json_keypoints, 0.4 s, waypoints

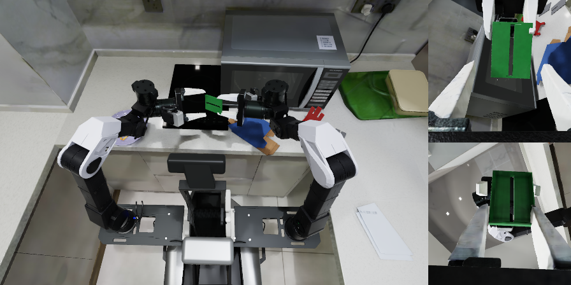R 327 -30 296, 19 97 -12, -48 -1 -88, 50. L 336 39 291, 23 -97 -12, -47 0 -88, 77. Camera -147 -36 888, 49 3 -87, 4 -100 -2
{"right": {"points": [304.1, -146.5, 309.7, 344.0, -29.1, 326.5, 310.1, -29.9, 264.7]}, "left": {"points": [308.3, 154.8, 305.5, 312.8, 38.8, 248.4, 358.5, 39.0, 333.8]}}

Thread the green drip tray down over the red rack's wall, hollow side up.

{"right": {"points": [304.1, -146.5, 309.8, 341.7, -29.2, 322.3, 312.5, -29.9, 269.0]}, "left": {"points": [304.6, 172.1, 306.6, 309.4, 56.3, 249.1, 355.1, 56.3, 334.8]}}
